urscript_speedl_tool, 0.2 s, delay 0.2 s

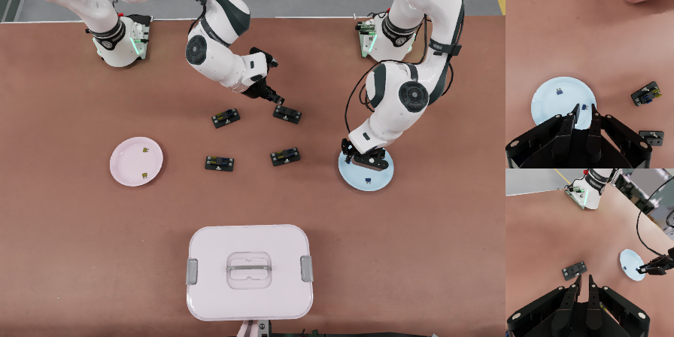R 61 878 560, 60 79 12, 61 -36 -70, 18. L 299 947 377, -11 99 -3, -96 -10 27, 28. Camera 1034, -2 94 35, 100 2 0

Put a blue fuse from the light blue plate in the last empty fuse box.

speedl(in_tool([0.000, 0.000, 0.000, 0.00, 0.00, 0.00]), a=5) # right
rq_move(204) # right
speedl(in_tool([0.022, -0.081, 0.036, 0.09, -0.04, -0.24]), a=5) # left
rq_move(175) # left
